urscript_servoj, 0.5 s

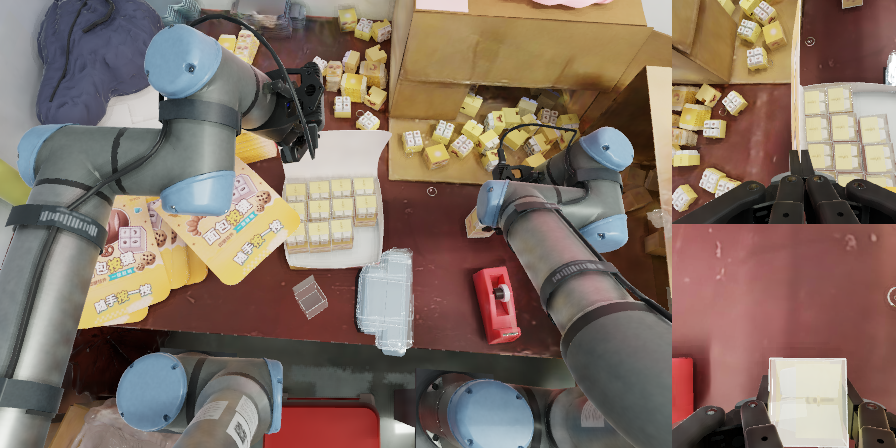R joints -92 -94 -128 -51 110 -100, 403 -328 78, -4 34 -94, 99 12 0, 45. L joints -88 -69 -115 -67 67 83, 419 50 340, 31 -39 -87, -95 -13 -28, 1. Camera 20 -16 968, 36 2 -93, 8 -100 1
servoj([-1.6080, -1.6327, -2.2400, -0.8984, 1.9167, -1.7488]) # right
rq_move(123) # right
servoj([-1.5371, -1.2017, -2.0117, -1.1724, 1.1620, 1.4569]) # left
rq_move(253) # left

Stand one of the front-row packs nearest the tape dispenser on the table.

servoj([-1.6075, -1.6414, -2.2462, -0.8844, 1.9160, -1.7486]) # right
rq_move(240) # right
rq_move(255) # left
